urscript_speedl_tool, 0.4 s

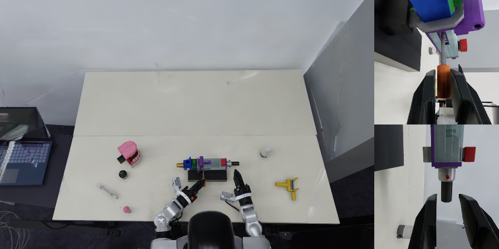R 187 1030 300, -23 3 97, -9 -100 1, 23. L 51 1039 267, 70 13 70, 18 -98 0, 14. Camera 1138, -1 89 45, 100 1 0

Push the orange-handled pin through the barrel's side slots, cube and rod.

speedl(in_tool([0.000, 0.000, 0.000, 0.00, 0.00, 0.00]), a=5) # right
rq_move(183) # right
speedl(in_tool([0.019, -0.001, 0.017, 0.00, 0.00, 0.00]), a=5) # left
rq_move(255) # left
